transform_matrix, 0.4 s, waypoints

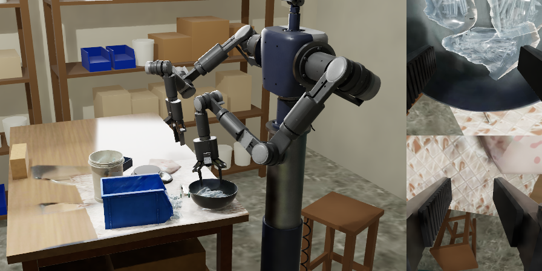R 403 -229 154, -15 -1 -99, 18 -98 -2, 38. L 355 44 62, -13 6 -99, 94 -32 -14, 69. Camera 973 1687 908, -31 -89 -34, -94 33 0
right matrix: 0.972 0.185 -0.146 0.403 0.185 -0.983 -0.011 -0.229 -0.145 -0.017 -0.989 0.154; gripper: 0.038
left matrix: 0.328 0.936 -0.131 0.355 0.945 -0.323 0.061 0.044 0.015 -0.143 -0.990 0.062; gripper: 0.069

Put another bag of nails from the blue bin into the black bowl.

right matrix: 0.972 0.184 -0.145 0.403 0.185 -0.983 -0.011 -0.229 -0.145 -0.016 -0.989 0.154; gripper: 0.040
left matrix: 0.328 0.936 -0.131 0.356 0.945 -0.322 0.063 0.043 0.016 -0.145 -0.989 0.089; gripper: 0.055
